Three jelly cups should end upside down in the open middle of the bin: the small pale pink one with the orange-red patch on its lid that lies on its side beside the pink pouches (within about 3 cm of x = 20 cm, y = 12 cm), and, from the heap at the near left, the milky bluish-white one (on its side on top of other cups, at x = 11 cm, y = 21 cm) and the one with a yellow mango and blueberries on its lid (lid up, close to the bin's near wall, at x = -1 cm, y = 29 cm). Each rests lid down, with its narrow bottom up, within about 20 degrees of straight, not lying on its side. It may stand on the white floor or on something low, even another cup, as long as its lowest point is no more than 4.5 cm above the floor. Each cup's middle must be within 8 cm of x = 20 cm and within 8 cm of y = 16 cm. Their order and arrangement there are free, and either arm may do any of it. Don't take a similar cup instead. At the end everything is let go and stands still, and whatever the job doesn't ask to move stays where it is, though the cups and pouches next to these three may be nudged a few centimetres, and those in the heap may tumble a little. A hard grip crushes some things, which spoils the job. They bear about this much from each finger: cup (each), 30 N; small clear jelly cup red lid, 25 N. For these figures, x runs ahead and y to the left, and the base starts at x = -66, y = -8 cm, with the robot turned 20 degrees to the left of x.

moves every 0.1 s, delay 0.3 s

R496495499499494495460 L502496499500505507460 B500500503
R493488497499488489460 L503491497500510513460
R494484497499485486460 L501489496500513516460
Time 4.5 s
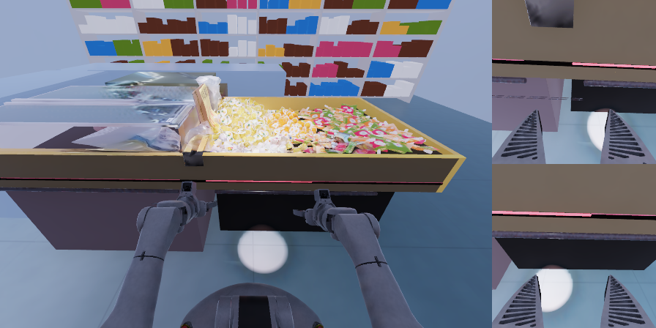C533 R571665407506567574600496496119e555603261 L452660412503563578600497498119e437602264 E500533

R496485497498485486478 L498489496500513517467
R496484497498485486487 L498488497500512517476
R497482498499485486500 L498488497500512517494
R497483498499485486500 L499487497500513516500
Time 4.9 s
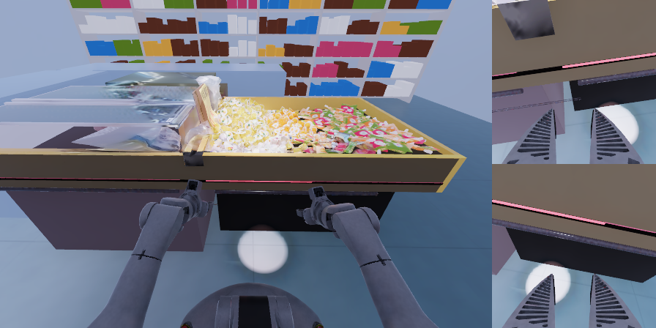C533 R566660406502568573597480516054e563604261 L454656410504563577597517482049e431600265 E500533

R497483499499485486500 L498487498500513516500
R497482499499485486500 L497487499500512517500
R498481500499485486500 L498487498501512517500
R498481500499485486500 L498485499501512517500
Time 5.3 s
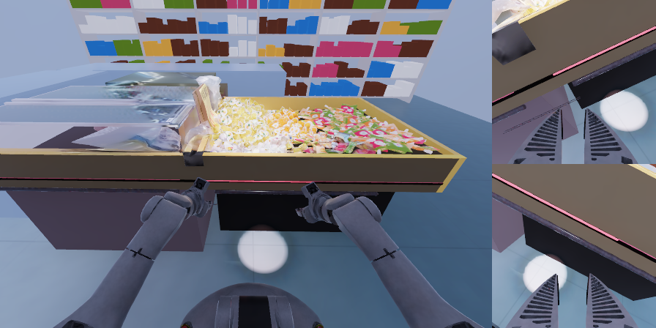C533 R562654404498570572586464537053e576602263 L456652409504564577586537465041e421595269 E500533

R498480501499486485500 L498486498500512517500
R498480501500486486500 L497484499501512517500
R498478502500485486500 L497484500501512517500
R497479501500485486500 L497485500501512516500
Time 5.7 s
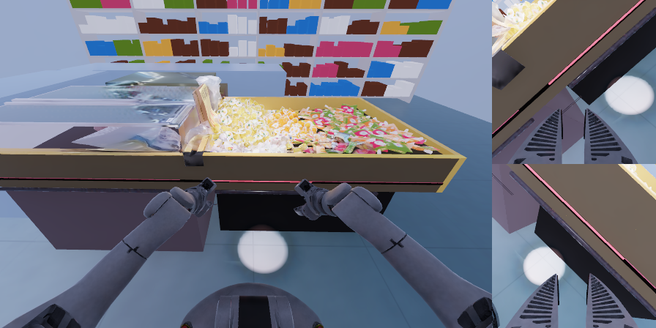C533 R557649402496572569567451556053e589596268 L457648407503565576567555451041e412588275 E500533

R497476503500485486500 L497483501501512516500
R497477503500485486500 L498483500501512517500
R497475505501485487500e516477519 L498482501501512517500e489476516
R494475505501485487500e513478518 L497481502501512516500e490477514
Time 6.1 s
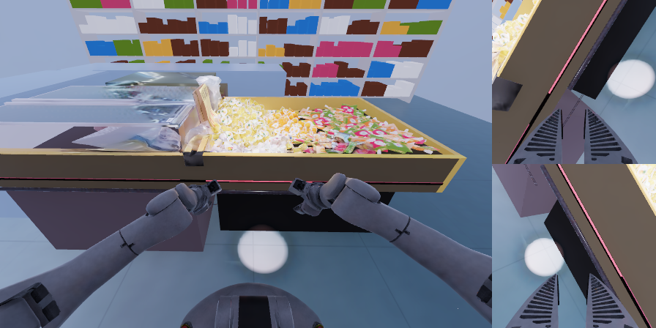C533 R553644400495575566544443569053e600588275 L458644405502565576543568440041e405579282 E500533

R491480501499485487500 L501484500501513515500
R492477503500485487500 L502483501501513516500
R493474505501485487500 L501482502501513516500
R492476503500484487500 L501479503502513516500
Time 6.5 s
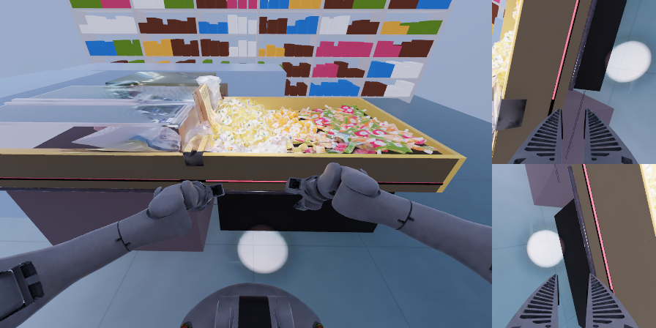C533 R550639399495578562517439577053e606579282 L459639404501566575516574435041e401569289 E500533

R492476503500484487500 L501480502502513516500
R491476503500484487500 L503482501501512516500e496483508
R490477501500484488500 L503482502501512516500e497485506
R488475500500484489500 L505487498500513515500
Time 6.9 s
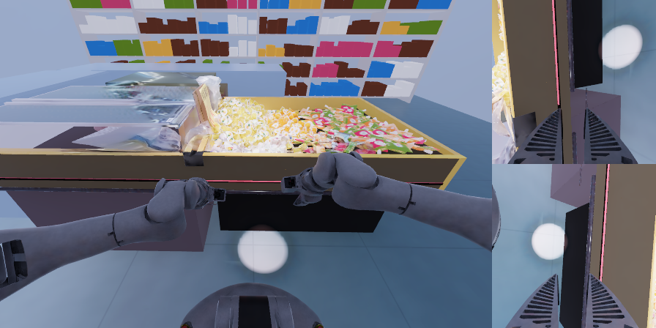C533 R547632398496580560488440579053e609570289 L460634403500565576486575435041e399560294 E500533

R487475497500483490500 L504486498500513515500
R485472495500481492500e510472509 L505482497501514516500
R484471492500481493500e512469507 L507479496501514515500
R483465494500481495500 L512472492502515514500
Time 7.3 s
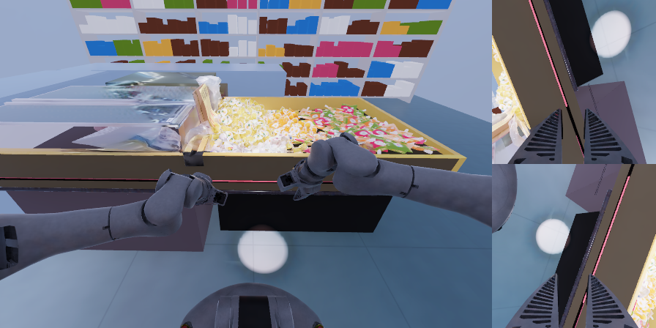C533 R542624396495582558462445574053e612561293 L461629402499565576459569440041e397553296 E500533

R481466492499480495500 L516466488503516513500
R481468490499480495500 L520459483503517512500
R482467490499480496500 L522454480503517511500
R488475494500485497500e504475506 L518462484503513508500
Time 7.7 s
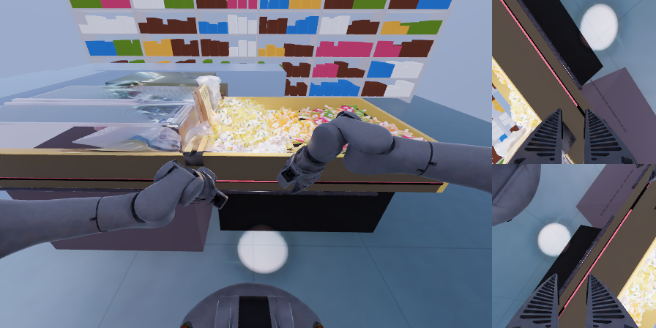C533 R534614391486584553438451561053e615551296 L467619399502563578435560453041e394546296 E500533

R493482498500491497500e503478505 L511474491503508505500
R495485501501494498500 L507483494502506503500
R495489499500495499500 L506487495501505503500e497486500
R496495496499496499500 L505490496501504502500e499487501
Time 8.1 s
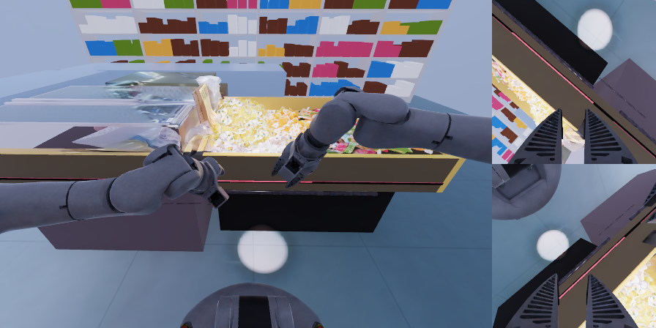C533 R528605387479585548425455548053e616544298 L474605392509561579421553468041e391538294 E500533

R498495498500497499500e502487502 L505488498501503501500
R497496499e502485502 L503492498501502501500
R498491502501498500500 L503495497500502501500
R497493501 L502496497500502502500
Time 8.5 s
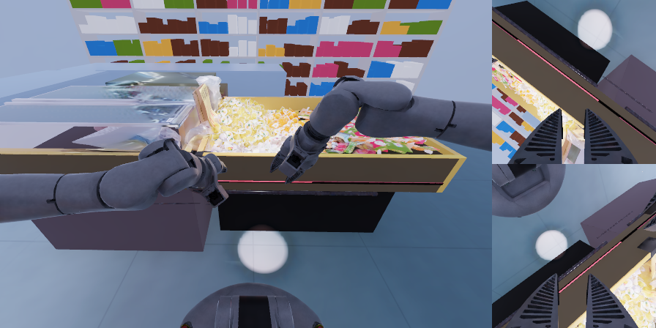C533 R527603386478586546421456543053e616540299 L476600391512560579418551473041e390534294 E500533

R498497499500498500500 L502496497
R498498499499498500500 L502495498500502501500
R498498499499498500500e501488501 L503495498
R499498500e501489501 L502497499
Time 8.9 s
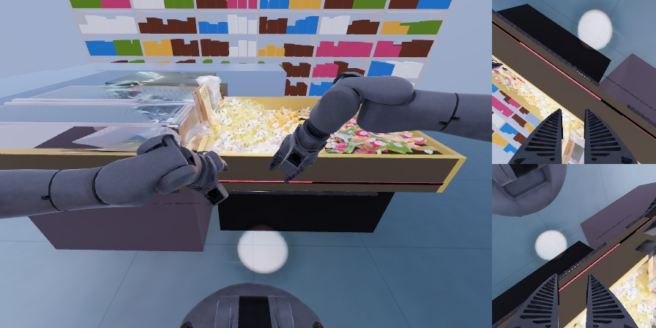C533 R526601386477585547420456541053e616537299 L477599390513560579417550475041e389533294 E500533

R499493503 Le501495502
R499497501 Le501495502
L501497501
hold
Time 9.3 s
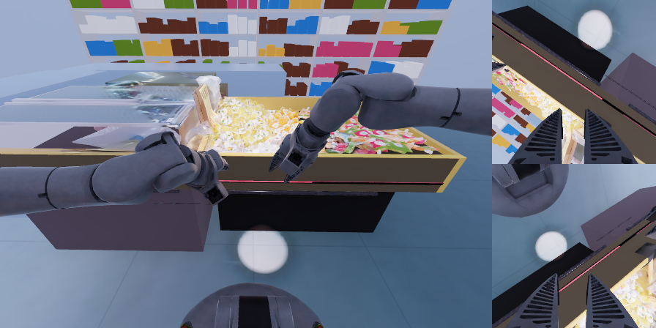C533 R526600386477586546419457540053e617535300 L478598389513561578416549476041e389532293 E500533

hold
hold
B505500500
B510499500
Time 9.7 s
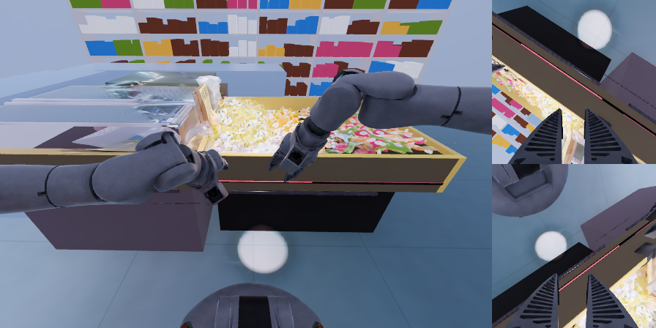C533 R526600386476586546419457540053e617534300 L478597390514560579416549477041e389531295 E500533

B515499501
B519499501
B520498501
B521498501
B521497501
B522497501
B522497501
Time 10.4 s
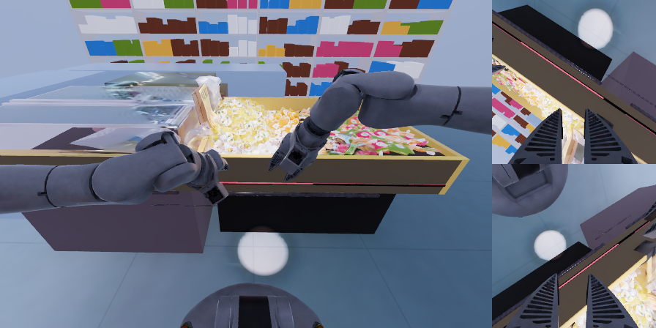C533 R525599389476586545419457539053e617533304 L477596392513560579416549476041e390529295 E500533

B522497501
B522497501
B522497501
B522497502
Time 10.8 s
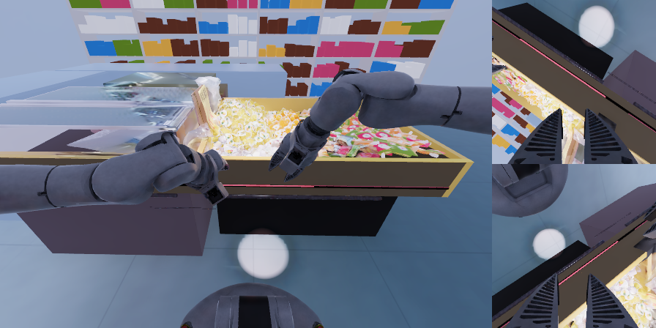C534 R530601384476586545419457539053e622536299 L482599386512560579417549475041e395532289 E500533

B522496502
B522496501
B522496501
B522497501
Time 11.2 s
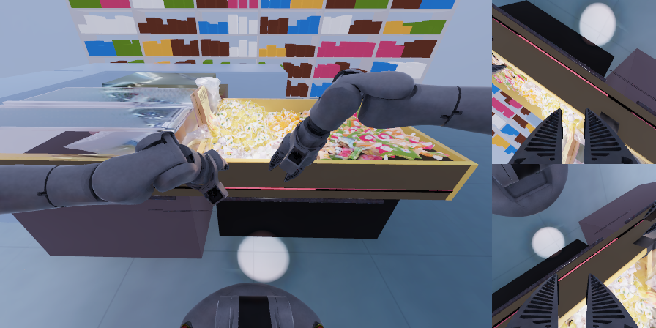C533 R528598386477586546420457541053e618533299 L480596389514560578416549477041e391529294 E500533

B522497501
B522497501
B522497501
B522497502
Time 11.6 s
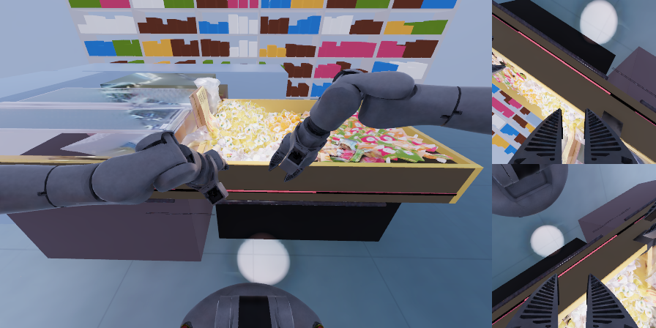C533 R525601387476586545419457539053e618535302 L477598389512560579417549475041e391531292 E500533

B522497502
B522497501
B522496501
B522496501
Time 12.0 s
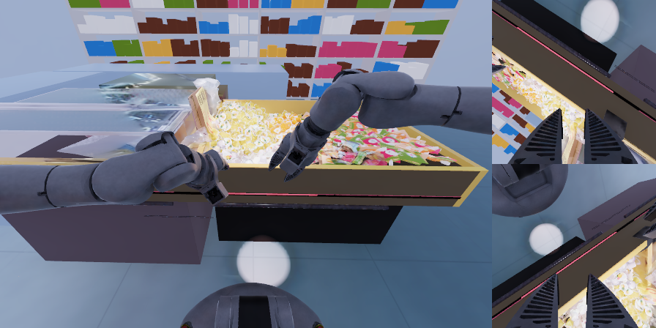C534 R526603384476586545419457540053e618537299 L478600387513560579416549476041e390533291 E500533

B522496501
B522497501
B522497501
B522497501
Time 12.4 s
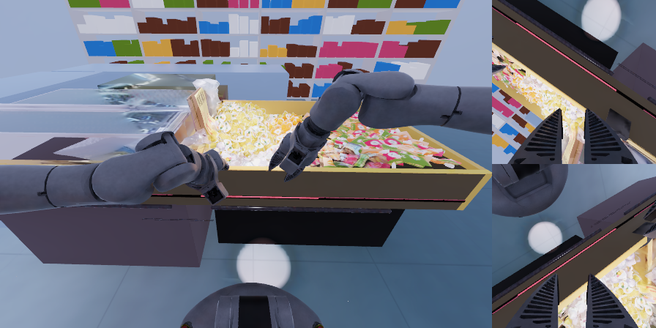C533 R526600389476586545419457540053e618535303 L479598392513560579416549476041e390531296 E500533

B522497501
B522497501
B522497501
B522497502
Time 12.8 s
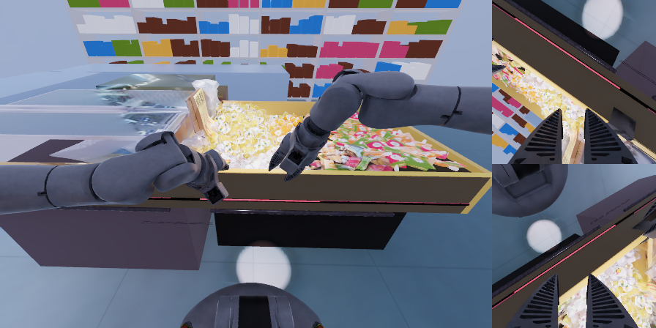C533 R526598388476586545419457539053e618533303 L478596391512560579417549475041e391529294 E500533

B522496502
B522496501
B522496501
B522497501
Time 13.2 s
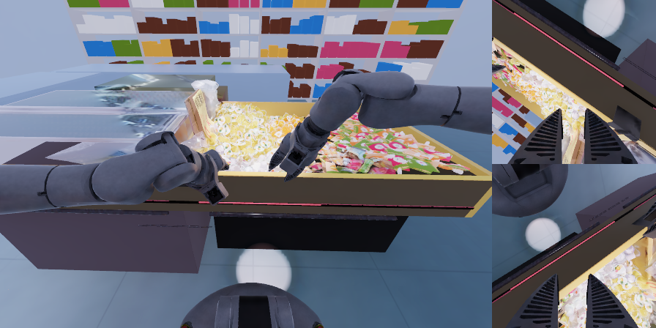C534 R525600386476586546419457540053e616534300 L478597390513560579416549476041e389530294 E500533

B522497501
B521497501
B521497501
B521497501
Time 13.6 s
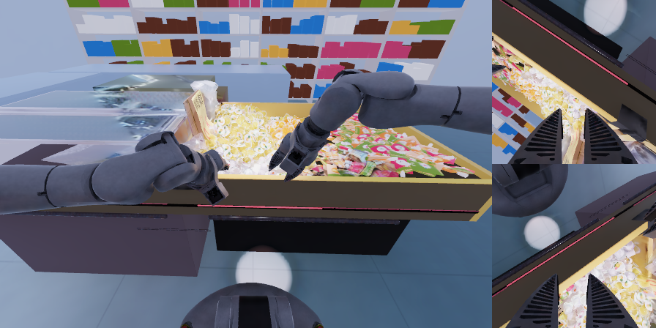C533 R523604383477586546420457540053e614538296 L476602387514560578416549477041e387535291 E500533

B522497501
B522497502
B522496502
B522496501
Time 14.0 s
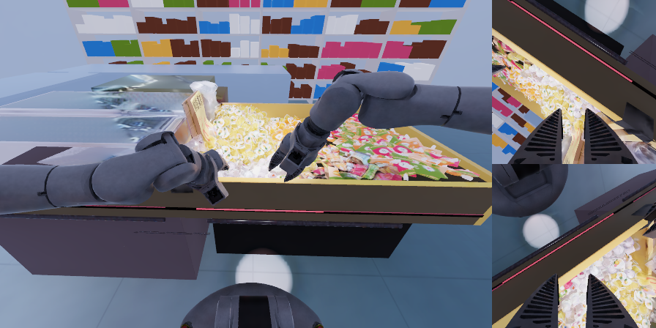C533 R526601388476586545419457540053e618536302 L479599391513560579416549476041e391532295 E500533

B522496501
B522497501
B522497501
B522497501
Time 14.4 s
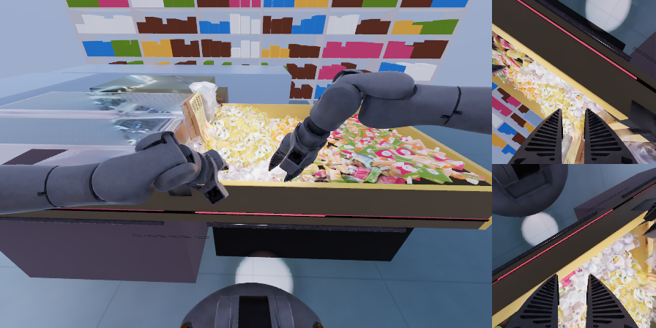C532 R524599387476586546419457540053e615534301 L476597391514560579416549477041e387530295 E500533

B522497501
B522497501
B522497501
B522497501
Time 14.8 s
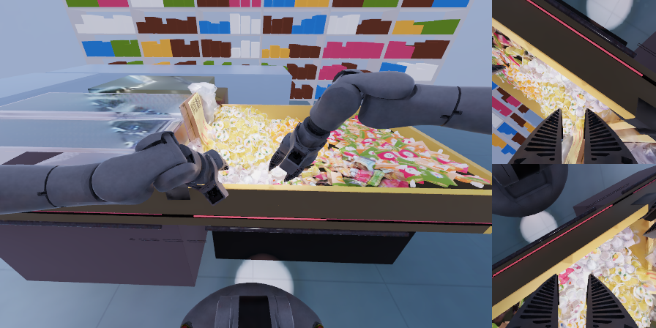C533 R526598388476586545419457540053e617533302 L478596391513560579416549476041e390529295 E500533

B522496502
B522496502
B522496501
B522497501
